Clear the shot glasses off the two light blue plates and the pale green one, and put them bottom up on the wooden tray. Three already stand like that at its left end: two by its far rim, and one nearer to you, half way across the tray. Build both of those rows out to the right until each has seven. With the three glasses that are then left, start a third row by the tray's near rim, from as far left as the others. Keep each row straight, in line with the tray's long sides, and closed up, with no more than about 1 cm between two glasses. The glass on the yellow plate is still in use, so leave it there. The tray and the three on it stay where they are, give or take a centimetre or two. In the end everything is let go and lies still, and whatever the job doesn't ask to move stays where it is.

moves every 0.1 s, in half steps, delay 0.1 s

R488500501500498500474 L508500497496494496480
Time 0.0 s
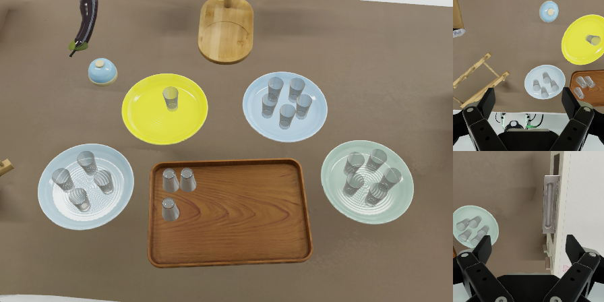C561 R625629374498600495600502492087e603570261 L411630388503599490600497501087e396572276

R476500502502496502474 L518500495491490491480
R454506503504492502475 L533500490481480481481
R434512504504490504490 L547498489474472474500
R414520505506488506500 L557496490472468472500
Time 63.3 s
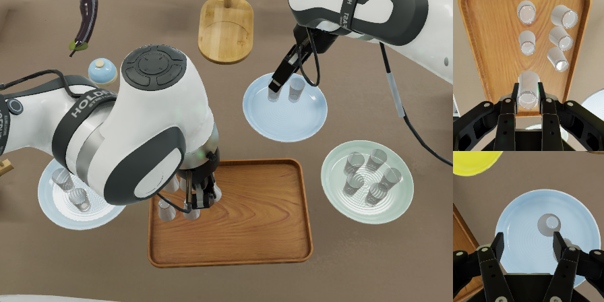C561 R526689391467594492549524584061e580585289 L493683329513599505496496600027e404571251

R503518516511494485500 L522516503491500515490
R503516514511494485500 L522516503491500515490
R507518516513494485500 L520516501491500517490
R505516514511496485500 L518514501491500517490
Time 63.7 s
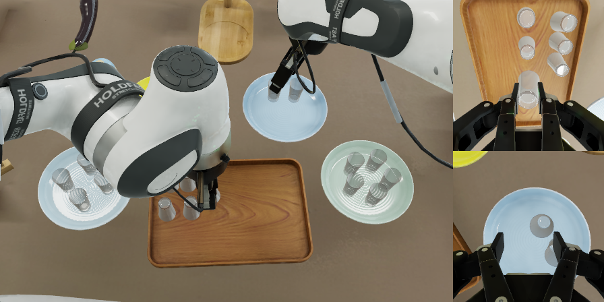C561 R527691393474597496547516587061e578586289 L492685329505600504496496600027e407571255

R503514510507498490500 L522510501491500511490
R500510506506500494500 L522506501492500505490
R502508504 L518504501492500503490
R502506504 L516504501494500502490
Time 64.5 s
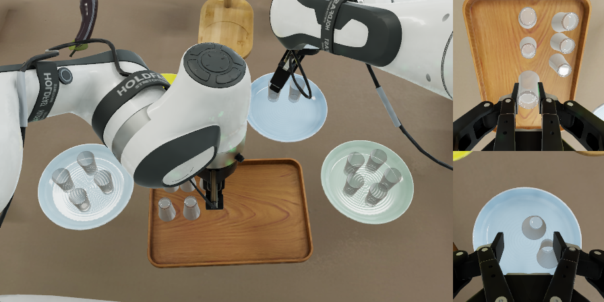C561 R527692395478598500546511588061e577586289 L495686329500600501496499600027e409571261

R502502498
hold
hold
L496496498
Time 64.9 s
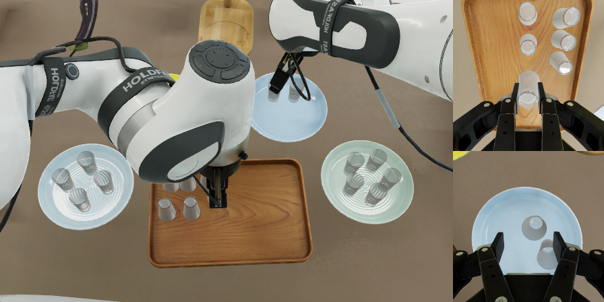C561 R527693395479598500546510588061e577586289 L496687329500600500496500600027e409571263

L496496498
L496496498
L496496498
L496496498
L496496498
L496496498
L496496498
L496496498
L496496498
L496498498
L496498498
L496500498
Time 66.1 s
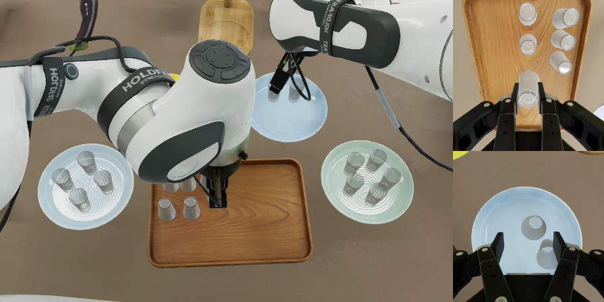C561 R527693395479598500547510588061e577586289 L496686329500600500496500600027e409571262

L496502498
L498504498
L498504498
hold
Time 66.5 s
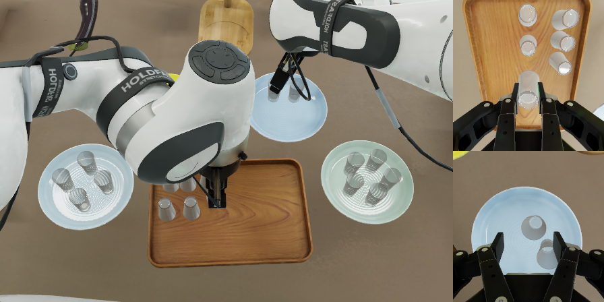C561 R527693395479598500547510588061e577586289 L495686329500600500496500600027e409571262

hold
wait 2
R498504504499500484500 L502516500
R495508510500500466500 L500532500
R489512515500500462500 L500550500
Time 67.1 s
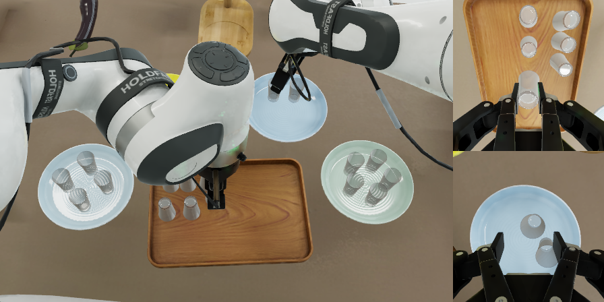C561 R529693394485599500547507588061e576587289 L495688329500600500496500600027e409571262

R481514521500500464500 L500562502
R486524527498500476500 L502566502
R494534528499502486500 L506568504
R502542528497502492500 L510560503
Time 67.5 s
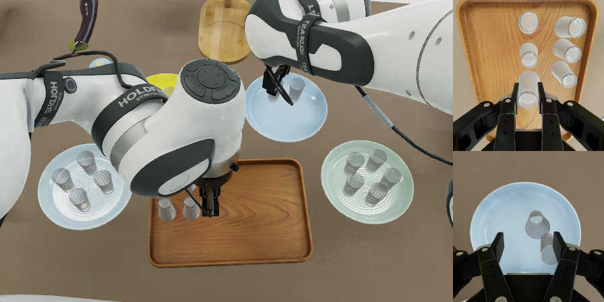C561 R526693394497600501547500588061e572588289 L492694329499600502495498600027e409571263

R506544524498502494500 L512554503
R502540524 L514542503
R498536524 L512534505
R496526524 L512526507
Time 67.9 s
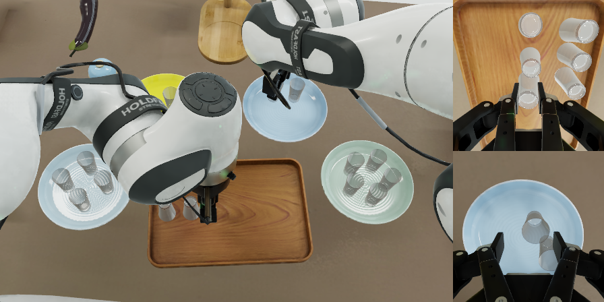C561 R527698394499600499547501588061e571590291 L492699328499600502495498600027e410572266

R494520524 L512522507
R493514522 L512518507
R493512522 L514518507
R493512522 L514518507
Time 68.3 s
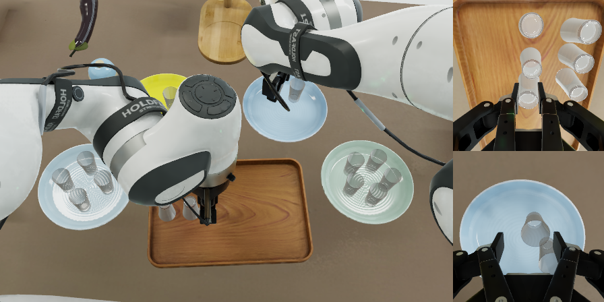C561 R527699394499600499547501588061e570591291 L491699328499600502496498600027e410572266

R495512522 L514518507
R495512520502500498460 L512516507
R497512516500502498460 L512512505
R499508510500500498460 L510504505
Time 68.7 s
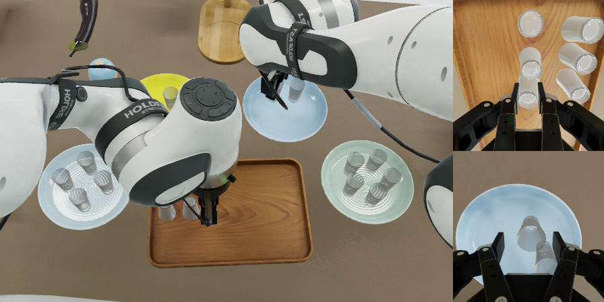C561 R526700396500600500547500588045e570592292 L492702328500600501496499600027e411572268

R500502504500500500460 L508498505
R502498498500500500467 L506494504
R504498494498500500467 L500494500
R504498494498500500467 L498496498
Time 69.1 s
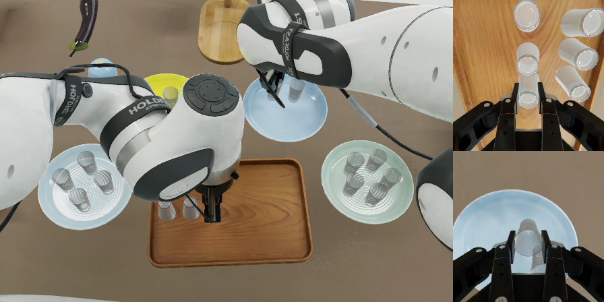C561 R526701398500600501547499588033e569593293 L494702329501600500496500600027e411573271

R504498494 L494496496
R504498494 L494498496
R504498494 L494498496
R502498494 L496498496
R502482494 L496496496500500500524
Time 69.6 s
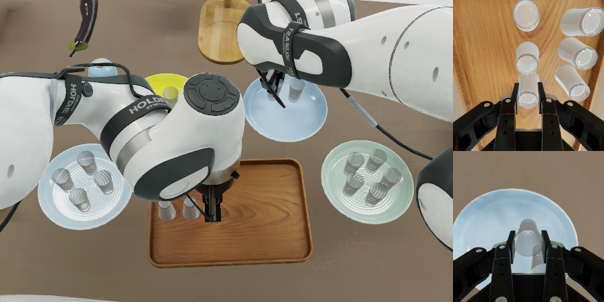C561 R526701398500600500547500588033e569593293 L494702329500600500496500600027e411573271

R502466494 L496496498500500500524
R500436496496504506490 L496484498500500500524
R498410496495506512490 L496470498500500500516
R496418496495506512490 L498470498
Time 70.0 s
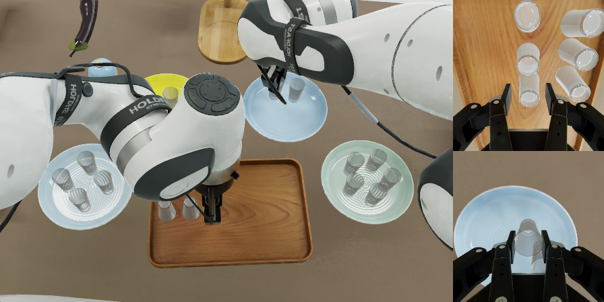C561 R527696397500600499548501588033e570592293 L493702329500600500496500600050e411573270

R489412491490512525490 L498460498
R481412483482518535490 L498454496
R481430485484514531490 L500460494
R479424481484514533490 L500464494
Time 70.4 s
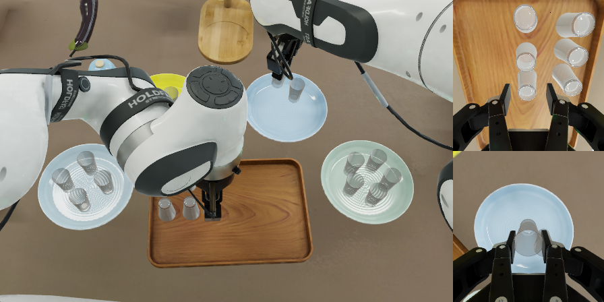C561 R527684396490599493555511583033e574590291 L493697330499600501495499600050e410572268

R470416476482514537490 L499470492
R468428474486512533490 L501476490
R466426466484514537490 L495482490
R459426459481516541490 L491488491
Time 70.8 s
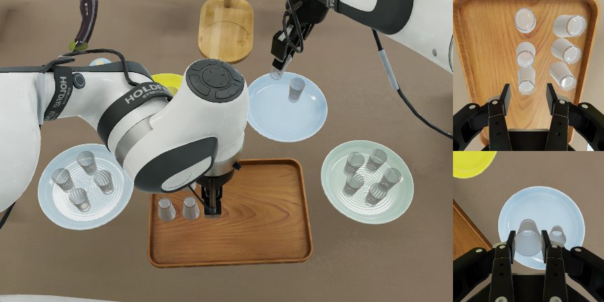C561 R525675394476596486559525577033e578587291 L493694330498600501495499600050e410572266

R455432449479520545490 L481490491
R458440445477522548490 L471492492
R460458438477524548490 L461492492
R462474434475526548490 L453494491
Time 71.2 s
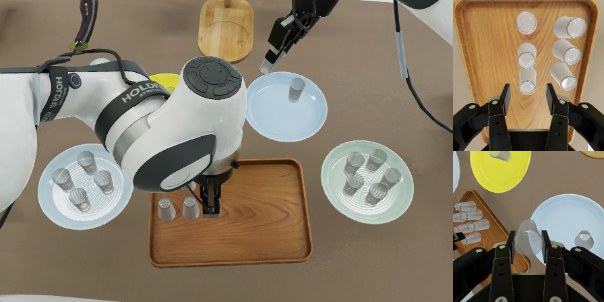C561 R520667388455587479559546567033e581585289 L491694330499600500495500600050e409572264

R464484432475526548490 L455494491
R464486432477526546490 L457494491
R466486434479526545490 L465492492
R466484436481526547490 L471494492
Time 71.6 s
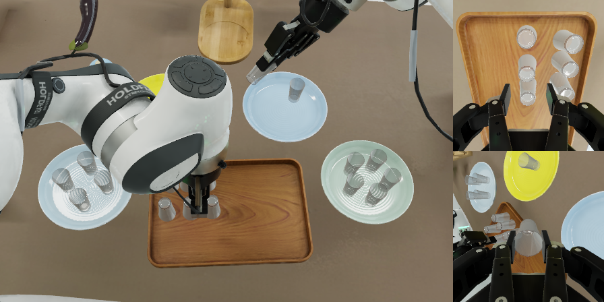C561 R515666380435572474555567550033e585582286 L487694329498600500495500600051e408571261

R468484438481526547490 L480500493
R470486440483528545490 L484506493
R481488455490520533490 L490506495
R481488461490522533490 L492512497
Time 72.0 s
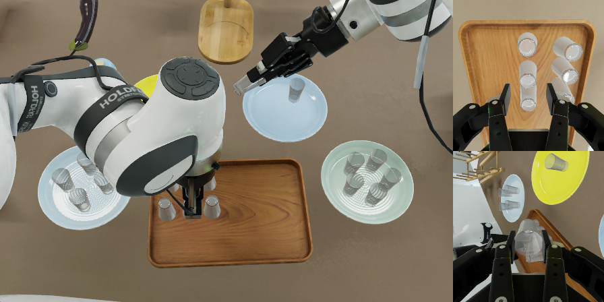C561 R510666373420554474544583535033e587580284 L485694329497600500495500600050e408571260

R478484467490522535490 L494518498502500494500
R482484473492520529490 L496518498502500494500
R486488477492520529490 L496524498502502494500
R487484481490520531490 L498526500
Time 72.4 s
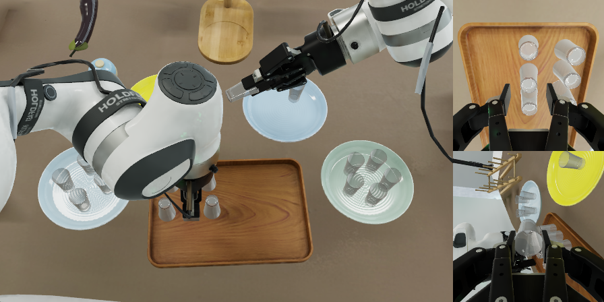C561 R507666369412541478536590525033e588579282 L484696328498600500495500600050e408571260

R489482483490520531490 L500528500
R491484487488522533490 L502530500
R493484490486524537490 L504532502
R496486494490520531490 L504528502
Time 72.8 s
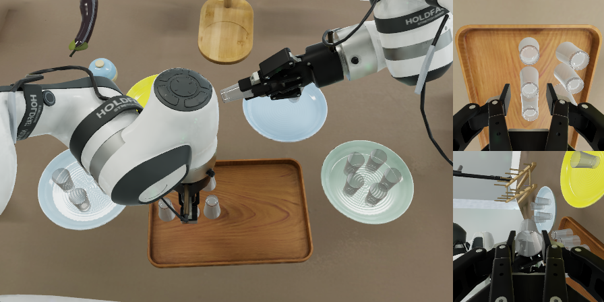C561 R505664368405526483524596513033e589579282 L483698328498600501495499600051e408571260

R500490498488522533490 L504528504
R500492502486526537490 L504526504
R498494504486526535490 L504522506
R500502504488522531490 L504520506
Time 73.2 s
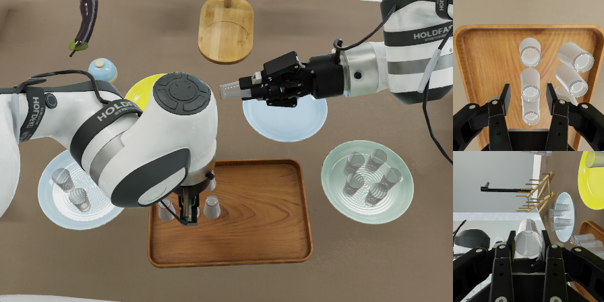C561 R505662367401509491509600503033e590580283 L483700328499600500495500600050e408571261

R500504506495516520490 L504518506
R501502508501512512490 L504516504
R501498510503510508490 L504514504
R499496508504508506490 L504514504
